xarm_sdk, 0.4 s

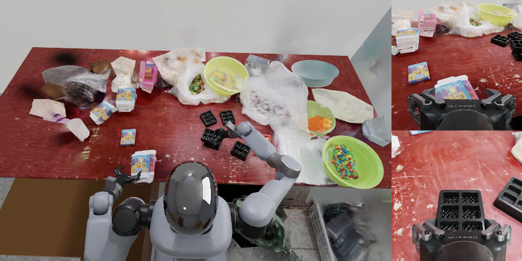R 605 -111 60, 25 62 -75, 93 -37 0, 93. L 309 346 201, 81 -20 -56, -25 -97 -3, 102. Camera -142 -9 1359, 52 1 -85, 3 -100 1
right.set_servo_cartesian([605.3, -110.5, 60.1, 179.7, -41.8, 68.6])
right.set_gripper_position(775)
left.set_servo_cartesian([309.0, 345.6, 201.3, -177.2, -56.2, -16.9])
left.set_gripper_position(850)

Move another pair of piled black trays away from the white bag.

right.set_servo_cartesian([622.9, -52.5, 54.5, 180.2, -41.8, 59.1])
right.set_gripper_position(681)
